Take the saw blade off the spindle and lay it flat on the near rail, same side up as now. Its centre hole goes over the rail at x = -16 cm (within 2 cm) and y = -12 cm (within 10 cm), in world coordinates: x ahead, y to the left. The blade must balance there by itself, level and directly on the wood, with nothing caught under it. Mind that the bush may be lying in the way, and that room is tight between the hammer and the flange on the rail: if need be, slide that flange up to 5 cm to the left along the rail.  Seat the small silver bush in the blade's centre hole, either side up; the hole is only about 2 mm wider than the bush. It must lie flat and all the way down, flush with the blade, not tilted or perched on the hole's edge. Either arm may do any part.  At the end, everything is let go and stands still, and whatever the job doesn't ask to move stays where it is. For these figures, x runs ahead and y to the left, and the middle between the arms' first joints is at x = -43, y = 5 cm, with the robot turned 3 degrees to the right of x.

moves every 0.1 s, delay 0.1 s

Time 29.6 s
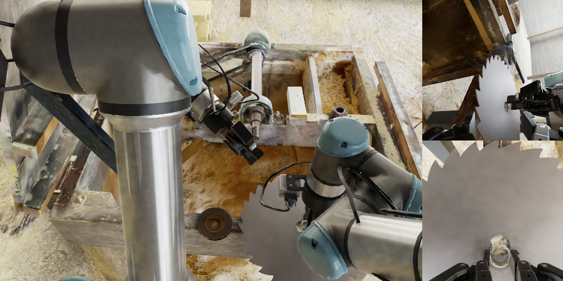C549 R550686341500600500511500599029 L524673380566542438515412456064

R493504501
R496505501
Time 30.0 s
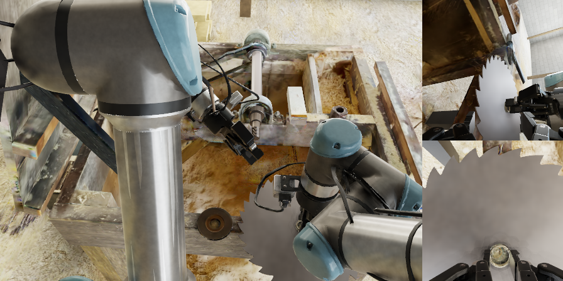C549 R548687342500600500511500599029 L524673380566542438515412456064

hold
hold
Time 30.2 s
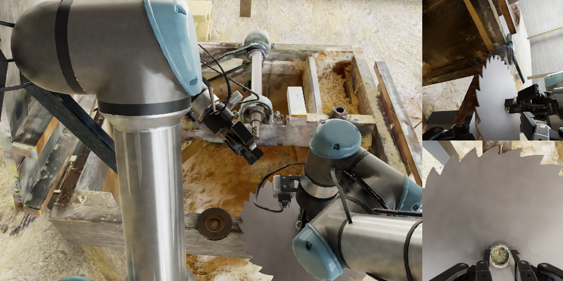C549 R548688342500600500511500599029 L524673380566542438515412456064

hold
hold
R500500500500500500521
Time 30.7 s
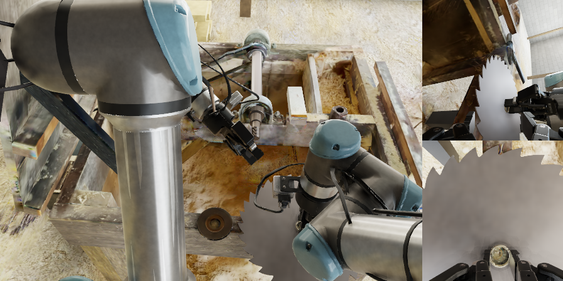C549 R548688342500600500511500599029 L524673380566542438515412456064

R500500500500500500521
R500500500500500500519
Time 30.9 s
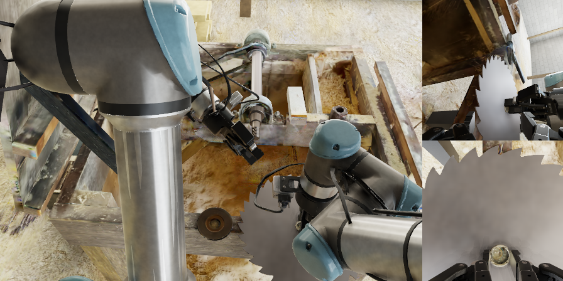C549 R548688342500600500511500599040 L524673380566542438515412456064

hold
hold
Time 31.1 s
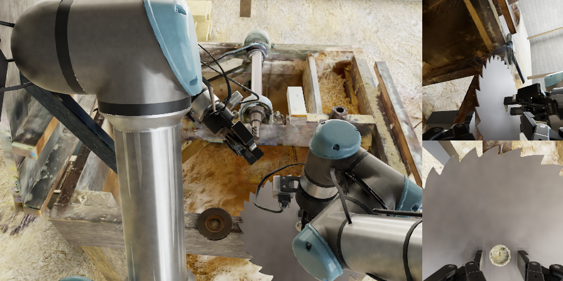C549 R548688342500600500511500599050 L524673380566542438515412456064

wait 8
R500497500
R500494500
R507487500
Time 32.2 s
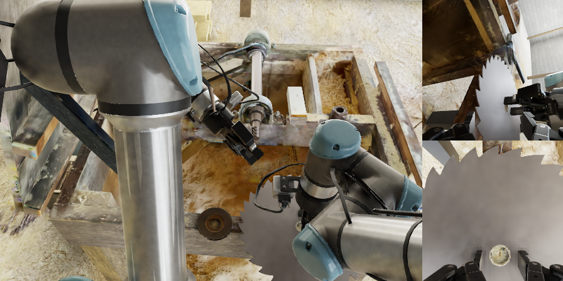C549 R548688342500600500511500599050 L524674380566542438515412456064

R513480500
R531476500
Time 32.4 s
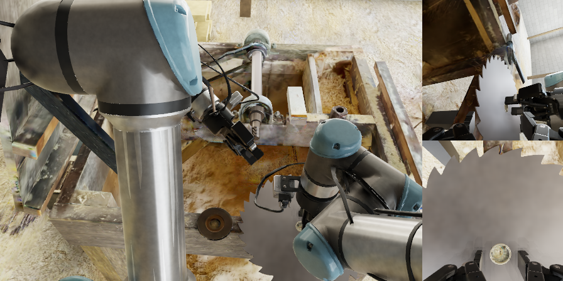C549 R548687341500600500511500599050 L524674380566542438515412456064

R548473499
R561474498
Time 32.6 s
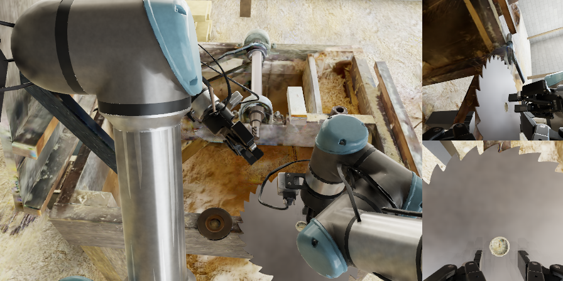C549 R551684341500600500511500599050 L524674380566542438515412456064

R570475498
R562480498
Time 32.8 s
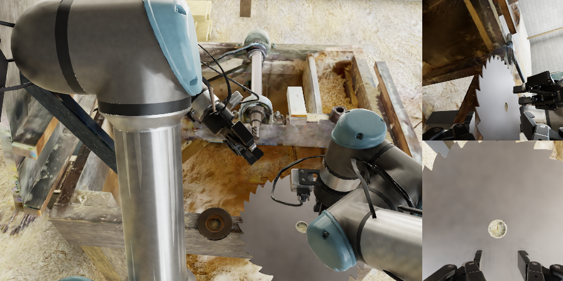C549 R558681341500600500511500599050 L524674380566542438515412456064

R552484498
R535489498
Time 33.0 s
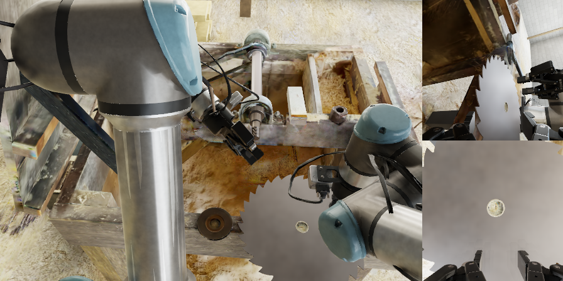C549 R566678341500600500511500599050 L524674380566542438515412456064

R521493499
R512496500
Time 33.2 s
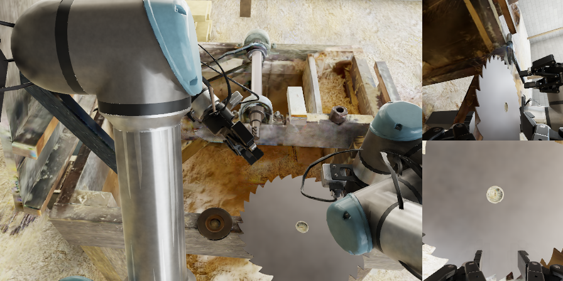C549 R571677341500600500511500599050 L524674380566542438515412456064

R506497500
R503498501
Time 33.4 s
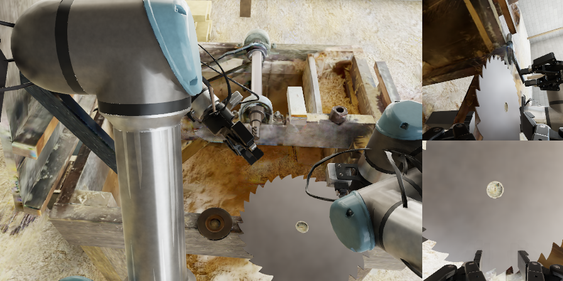C549 R573677340500600500511500599050 L524674380566542438515412456064

R501498501
hold
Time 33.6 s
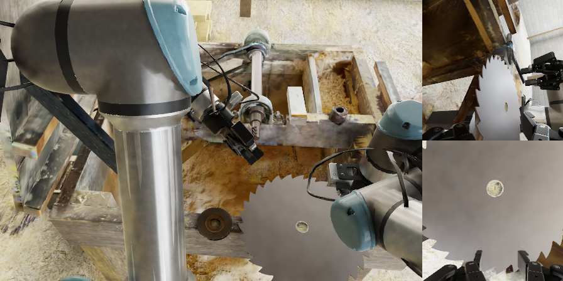C549 R573676340500600500511500599050 L524674380566542438515412456064

hold
hold
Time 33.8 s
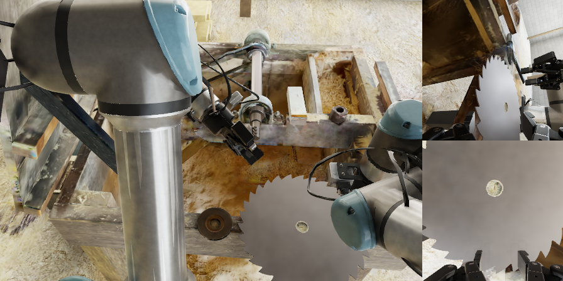C549 R573676341500600500511500599050 L524674380566542438515412456064

hold
hold
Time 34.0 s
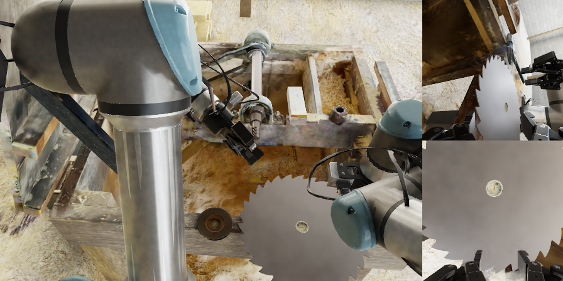C549 R573676341500600500511500599050 L524674380566542438515412456064

hold
hold
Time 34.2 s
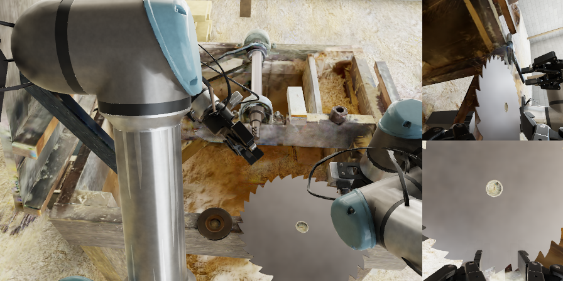C549 R573676341500600500511500599050 L524674380566542438515412456064

hold
hold
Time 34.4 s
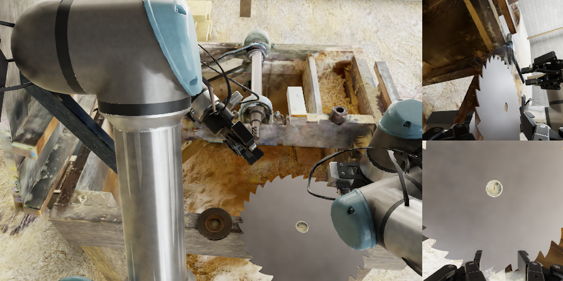C549 R573676341500600500511500599050 L524674380566542438515412456064

hold
hold
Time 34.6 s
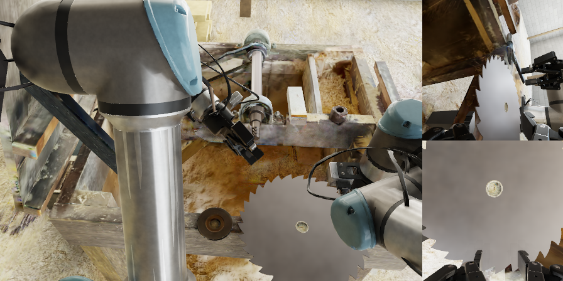C549 R573676341500600500511500599050 L524674380566542438515412456064

hold
hold
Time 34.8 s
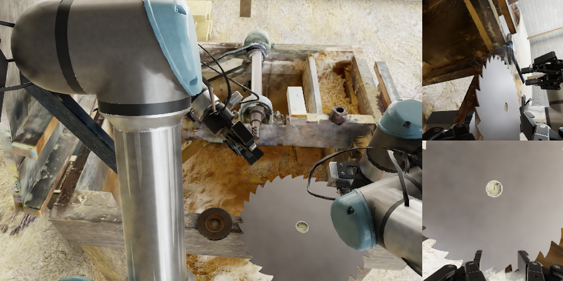C549 R573676341500600500511500599050 L524674380566542438515412456064

done
